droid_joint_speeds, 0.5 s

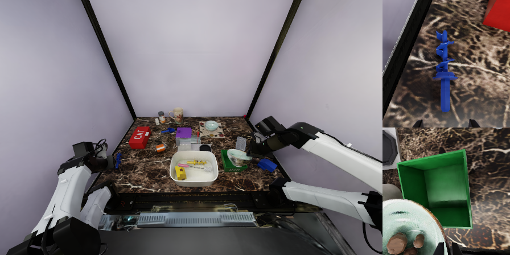R joints 30 52 54 -69 -4 41, 162 -294 167, 28 24 -93, -14 -95 -28, 8. L joints 31 32 25 -48 8 10, 170 474 87, 55 18 -82, 32 -95 1, 42. Camera -170 14 643, 76 -1 -65, -1 -100 0

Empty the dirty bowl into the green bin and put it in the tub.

[-0.03, 0.10, 0.04, -0.07, -0.13, 0.29, 1.00, -0.01, 0.00, 0.00, 0.00, 0.00, 0.00, 0.55]
